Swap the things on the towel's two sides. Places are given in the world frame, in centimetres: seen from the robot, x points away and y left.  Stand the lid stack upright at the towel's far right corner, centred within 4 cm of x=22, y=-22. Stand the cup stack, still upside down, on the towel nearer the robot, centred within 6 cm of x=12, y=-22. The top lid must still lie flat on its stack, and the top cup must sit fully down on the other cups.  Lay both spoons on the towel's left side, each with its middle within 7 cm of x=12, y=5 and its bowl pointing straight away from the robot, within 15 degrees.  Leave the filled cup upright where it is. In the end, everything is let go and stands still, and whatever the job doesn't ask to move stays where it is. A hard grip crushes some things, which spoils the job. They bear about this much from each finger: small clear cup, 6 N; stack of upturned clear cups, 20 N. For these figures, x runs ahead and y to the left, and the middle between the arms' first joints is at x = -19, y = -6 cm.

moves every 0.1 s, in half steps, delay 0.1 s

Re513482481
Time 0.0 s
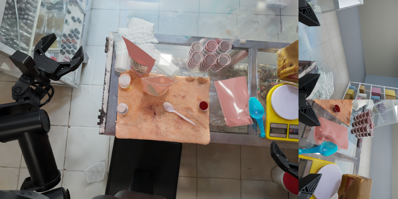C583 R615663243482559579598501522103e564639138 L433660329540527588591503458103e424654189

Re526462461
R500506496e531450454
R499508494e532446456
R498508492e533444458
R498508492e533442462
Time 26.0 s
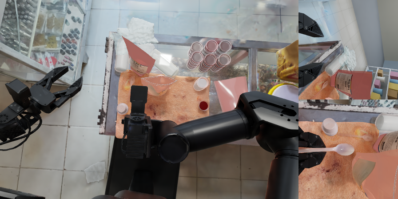C583 R491683259498597525600505492009e578614246 L435665297550547572582500443062e373564233

R496542511499506498492
R499534507e487488511
R501520502e493482512
R507504505
R504500503
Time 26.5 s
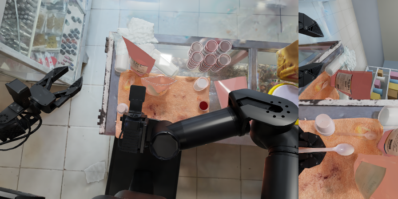C583 R489692260499597525599504487009e573614248 L435665297550547572582500443062e373564233

hold
hold
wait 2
R502500499500500500514
R502500499500500500514
R502500499500500500512
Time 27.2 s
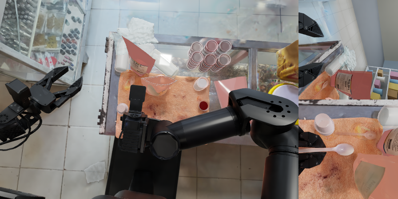C583 R489692261499597525599504487010e573613249 L435665297550547572582500443062e373564233

R500500500500500500505
hold
hold
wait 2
R500482500
R499464498
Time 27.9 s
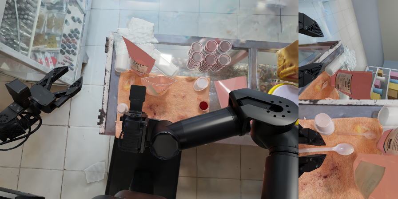C583 R490692260500597524599504487021e573613249 L435665297550547572582500443062e373564233

R493442499
R493432499503498501500e492444526
R480444501508482503500e486430531
R474460506515464499500
R473482504516458497500
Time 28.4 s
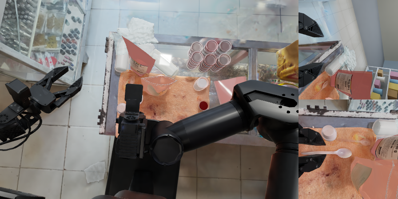C583 R487679260497596527600505495021e572603253 L435665297550547572582500443062e373564233

R470490503517456498500
R470494503515456499500e485454514
R471494505514458498500e484456512
R477494507514464498500
R480498505513470498500
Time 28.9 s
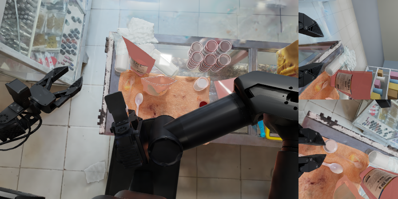C583 R479677260485592536594502533021e569593256 L435665297550547572582500443062e373564233

R490500503508484498500
hold
hold
hold
hold
R501500502500500500535
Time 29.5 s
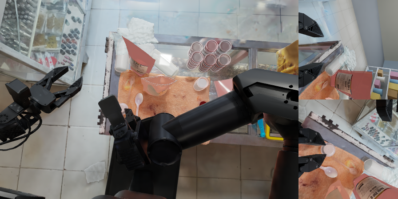C583 R477677260482590539591500542021e568591257 L435665297550547572582500443062e373564233

R501500502500500500535
R500500500500500500526
R500500500500500500510
hold
hold
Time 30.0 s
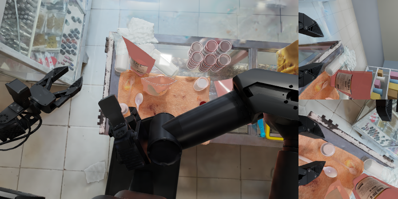C583 R477677260482590539591500542055e568591257 L435665297550547572582500443062e373564233

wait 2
R495520509
R492542520
R492554520
R493554517e496550491
R493546512e501554488
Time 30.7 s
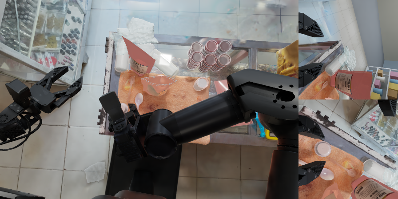C583 R475684265482590540590500543055e566594257 L435665297550547572582500443062e373564233

R492542511
R491530509
R495524507
R496514502e505528491
R499506498e507524492
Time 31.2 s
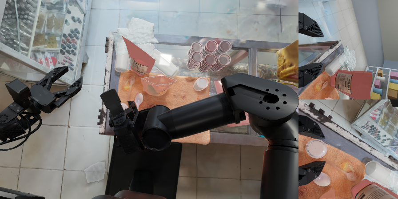C583 R474692268482590539590499543055e565601255 L435665297550547572582500443062e373564233

R497502495
hold
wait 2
R498498501500500500495
R498498501500500500495
R500500500500500500495
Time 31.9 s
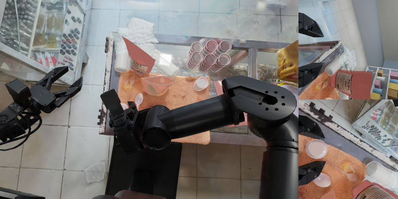C583 R474693267482590539591500542054e566604254 L435665297550547572582500443062e373564233

R500500500500500500495
R500500500500500500495
R500500500500500500495
R500500500500500500495
R500500500500500500495
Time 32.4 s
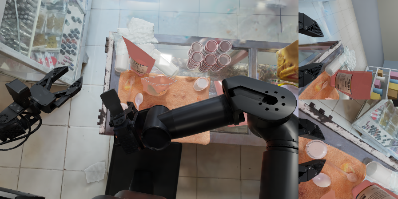C583 R474693267482590539591500542047e566604254 L435665297550547572582500443062e373564233

hold
hold
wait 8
R500486500
R500470500
R499448503
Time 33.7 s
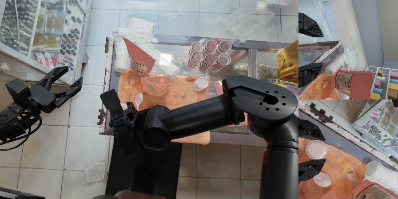C583 R474691267482591539591500542045e566604255 L435665297550547572582500443062e373564233

R499436503e518488500
R498456505e513498498
R496484502
hold
hold
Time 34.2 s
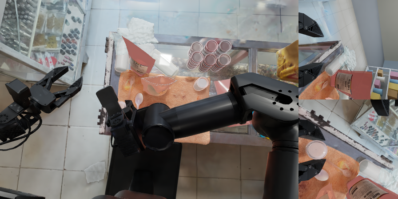C583 R474682268482590539591500542045e570601254 L435665297550547572582500443062e373564233

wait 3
R524498495
R548496490500504500500
R578494487500508500500
R593492482500508500500
R610494480499510498500
R618494479499512498500
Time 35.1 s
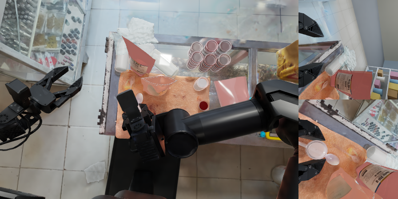C583 R490681264483590539592501538045e584600249 L435665297550547572582500443062e373564233

R623500479500512500500
R622506477500512500500e609496408
R624512476499514498500e604498393
R620516473497516499500
R614516474499514498500
